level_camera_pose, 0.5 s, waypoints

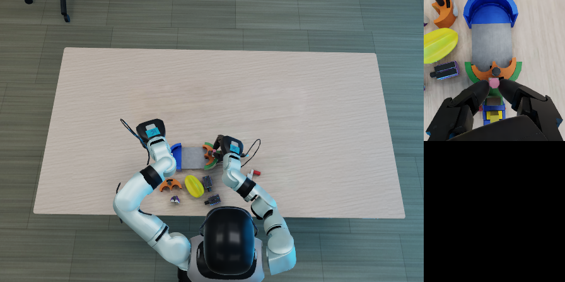R 29 1083 296, -50 86 2, 1 -1 100, 12, tips -10 73 124, -9 92 122, -47 42 56. L -169 944 298, -1 100 -1, -17 0 99, 0, tips 8 77 122, 7 83 124, 46 40 54. Camera 1200, 1 95 30, 100 -1 0
R507771324450586502501499600012t500500500i500500500m500500500 L458736325499600499483500599000t500500500i500500500m500500500

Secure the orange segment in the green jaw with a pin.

R507772324450586510502490599000 Li500501500
